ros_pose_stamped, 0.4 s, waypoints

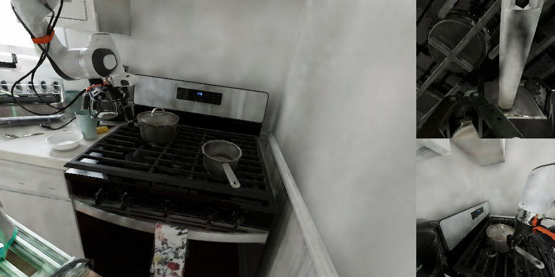R 528 13 129, 20 -12 -97, 50 86 0, 59. Camera -110 -602 473, 85 32 -41, 40 -91 12
pose: {position: {x: 0.5282, y: 0.0128, z: 0.1290}, orientation: {x: 0.258, y: 0.959, z: -0.033, w: 0.112}}
gripper: {position: 0.0591}

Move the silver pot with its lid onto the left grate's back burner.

pose: {position: {x: 0.5337, y: 0.0053, z: 0.1073}, orientation: {x: 0.262, y: 0.956, z: -0.035, w: 0.131}}
gripper: {position: 0.0595}
